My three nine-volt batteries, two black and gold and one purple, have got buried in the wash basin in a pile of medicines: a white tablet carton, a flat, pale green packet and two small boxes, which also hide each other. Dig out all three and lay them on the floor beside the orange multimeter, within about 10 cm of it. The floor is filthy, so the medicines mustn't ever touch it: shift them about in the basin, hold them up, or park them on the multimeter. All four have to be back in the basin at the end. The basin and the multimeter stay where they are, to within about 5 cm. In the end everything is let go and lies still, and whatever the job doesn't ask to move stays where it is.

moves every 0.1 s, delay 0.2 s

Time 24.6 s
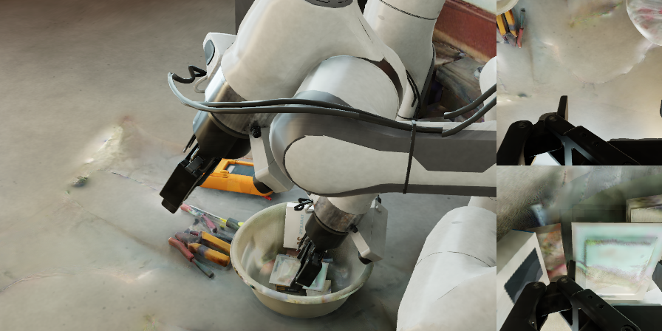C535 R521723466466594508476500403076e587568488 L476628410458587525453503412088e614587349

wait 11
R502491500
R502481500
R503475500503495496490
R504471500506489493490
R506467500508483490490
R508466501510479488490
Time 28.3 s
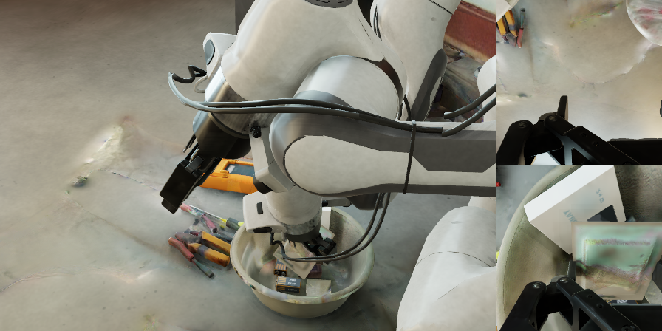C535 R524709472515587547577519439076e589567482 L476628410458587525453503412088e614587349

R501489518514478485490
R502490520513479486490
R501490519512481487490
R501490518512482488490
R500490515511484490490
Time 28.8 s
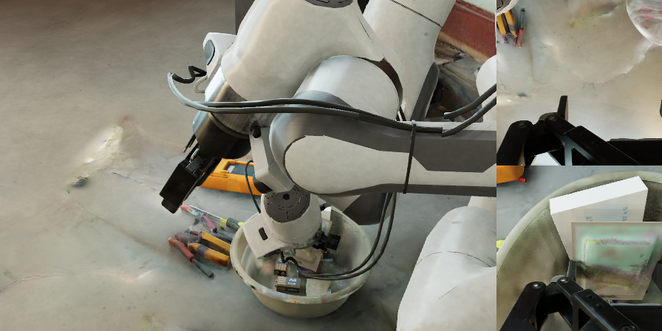C535 R525710478517577562593508465076e584570479 L476628410458587525453503412088e614587349

R499490512510486492490
R499492509508490495490
R499493508506494497490
R500494507505496498490
R500496507504497499490
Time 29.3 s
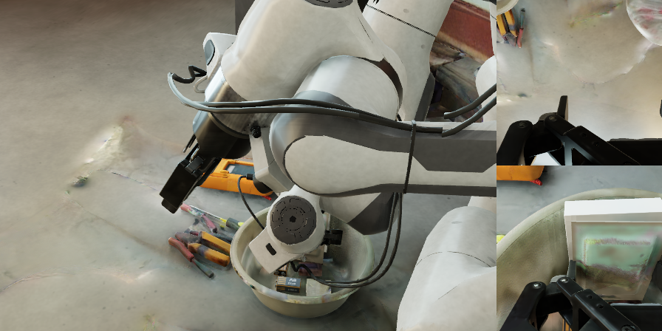C535 R526711482515571569598500479076e581572478 L476628410458587525453503412088e614587349

R501499508504498499490
R501501509504498499490
R501502510504498500490
R501503510504498500490
R501503509503499500490
R501503508503499500490
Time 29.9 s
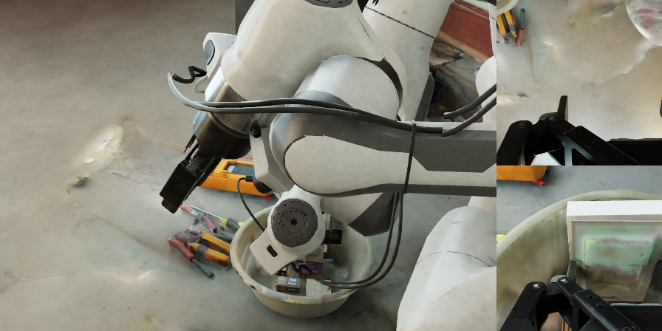C535 R525711482514570570598499481076e581572478 L476628410458587525453503412088e614587349

R501502508503499500490
R501502508
R501502508
R501502507
R501502507503499500514
R501502507503499500512
R501502507503499500512
R501501505502500501510
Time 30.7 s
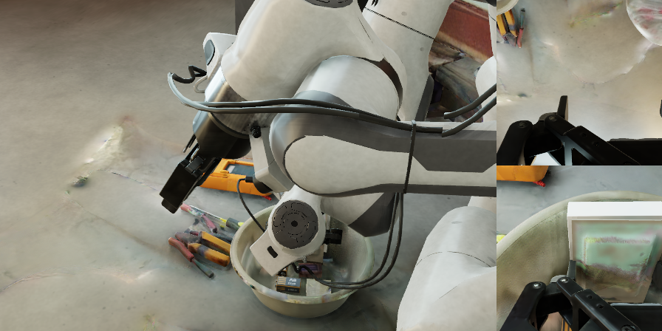C535 R525711483514569571598499481078e580573478 L476628410458587525453503412088e614587349

R499497503
R497493501
R497491500
R498491499
R499492500
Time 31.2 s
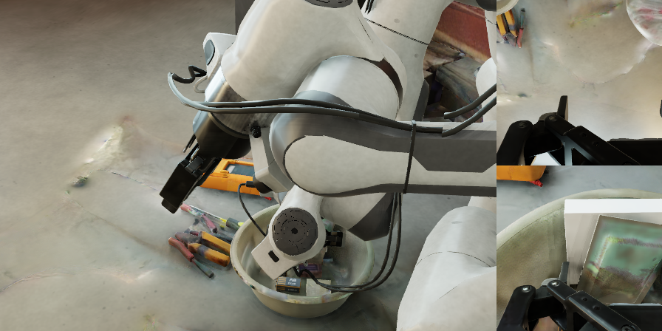C535 R526714484514568572598499481088e579574478 L476628410458587525453503412088e614587349

R500493500
R502495501
R503497501
R504499502
R504501501
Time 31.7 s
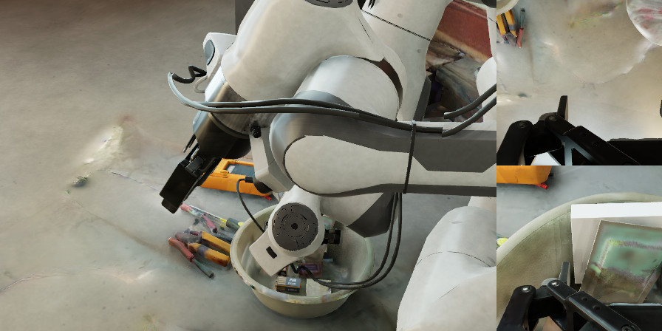C535 R525711484513568572598501481088e580573478 L476628410458587525453503412088e614587349

R504501501
R502501501
hold
hold
hold
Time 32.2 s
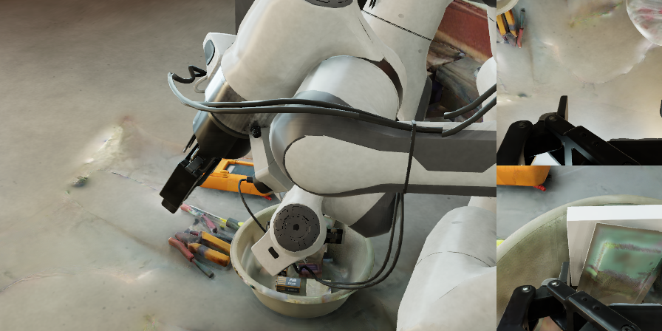C535 R526712485514568572598500481088e580573478 L476628410458587525453503412088e614587349

R499493493
R497487486
R495483480498500500460
R492482476495500500460
R491487478487501501460
R491492482481501501467
R489497485475501502477
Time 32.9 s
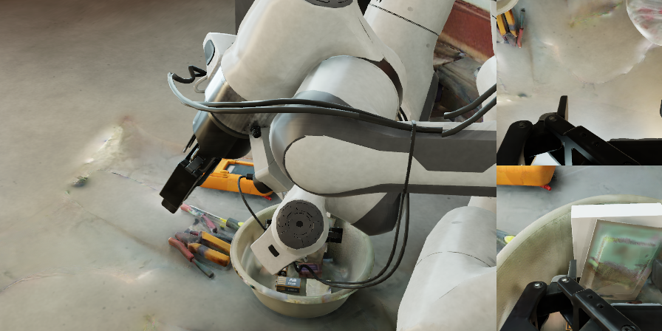C535 R524708480511569571598503482070e583571479 L476628410458587525453503412088e614587349

R489500489472501502487
R490502490471500503500
R491503490470500503500
R491504489470499504500
R491504489471499505500
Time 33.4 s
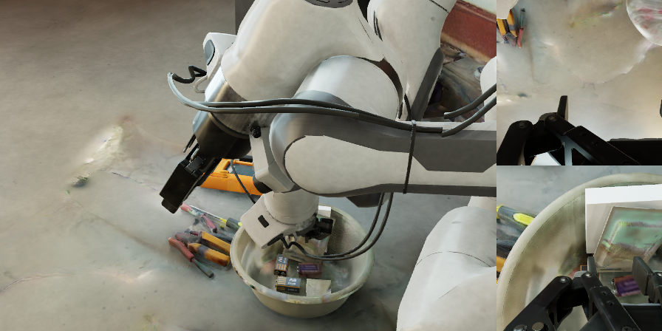C535 R519706476509586550598501479041e590567484 L476628410458587525453503412088e614587349

R490507491473499505500
R490509493477499505500
R490510495481499504500
R491509495485499504500
R491509495487498503500
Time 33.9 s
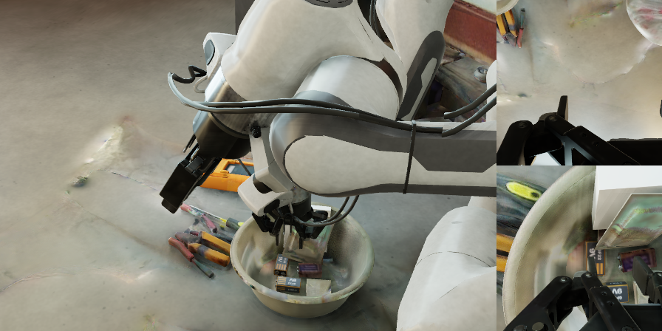C535 R517709473505598521598500478041e595564488 L476628410458587525453503412088e614587349

R490509496487498503500
R490510496487499503500
R490509497489499503500
R491509497492499503500
R492509496493498503500
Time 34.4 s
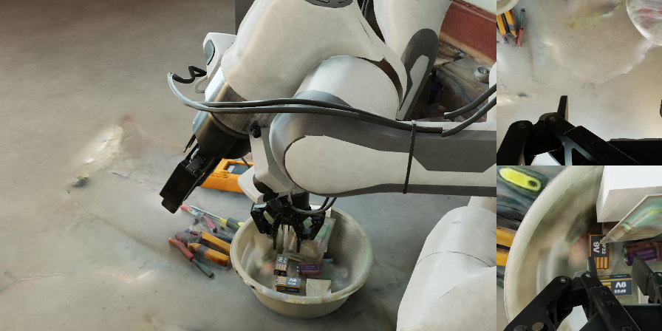C535 R515711473503600507597499478041e595564490 L476628410458587525453503412088e614587349

R492507494494498502500
R493506495495499502500
R492505495496499501500
R492505496497499502500
R492505496497499501500
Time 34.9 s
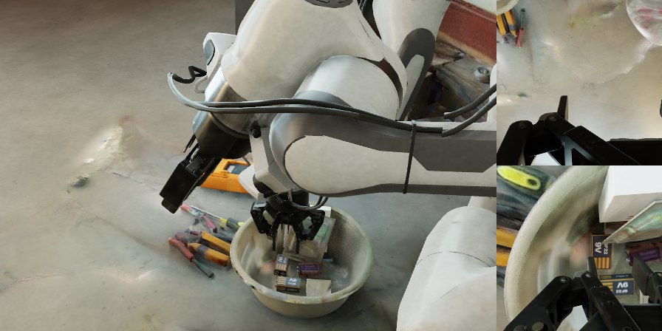C535 R515712473501600503597499478041e594564490 L476628410458587525453503412088e614587349

R493505497497499501500
R495504498
R496503498
R497501498
R497499498
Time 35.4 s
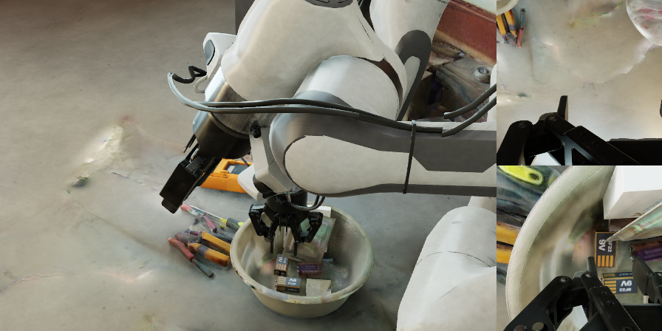C535 R514713473500600500598500479041e593565491 L476628410458587525453503412088e614587349

R498498499
hold
hold
hold
hold
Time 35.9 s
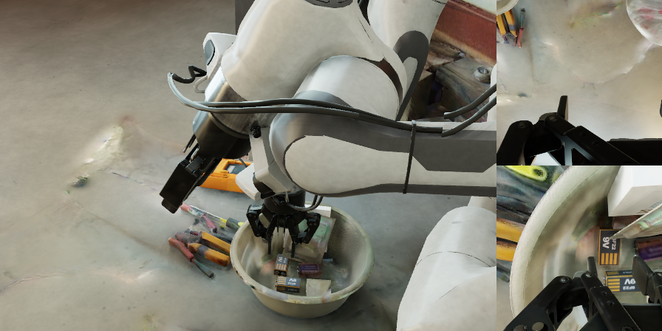C535 R513713472500600499598500479041e592565491 L476628410458587525453503412088e614587349

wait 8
R497505499
R493509496500499500500
R493515496
R493520496
R493518497
R492515498
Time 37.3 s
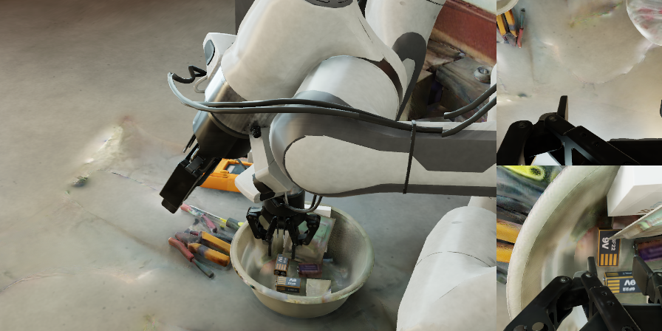C535 R513715472502600499598498479041e590566491 L476628410458587525453503412088e614587349

R492512499
R491508500501499503500
R492506500502500503500
R491504501502500503500
R492503501501500503500
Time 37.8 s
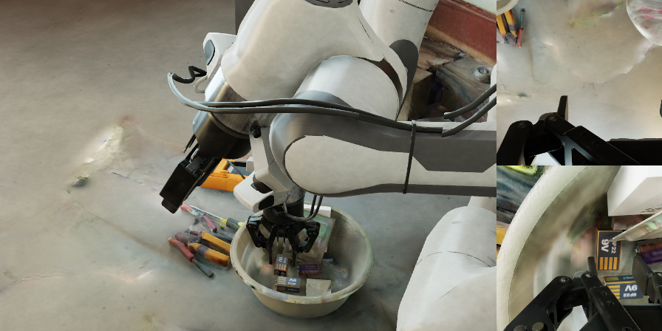C535 R514719471503600499598497480041e587567491 L476628410458587525453503412088e614587349

R492503500501500503500
R493504500501500503500
R494504500501501503500
R496503500
R497505499
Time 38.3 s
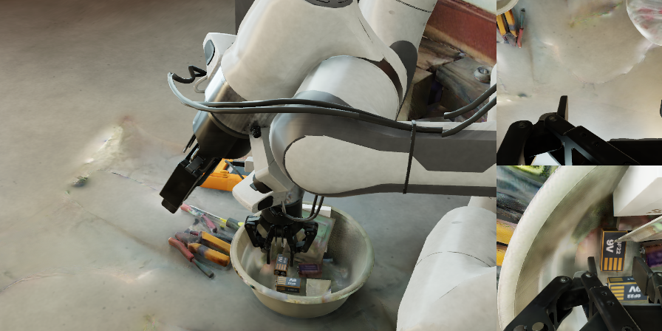C535 R512719471501600499598498480041e586568491 L476628410458587525453503412088e614587349

R497506499
R498507499
R499509499
R500508500
R501507500
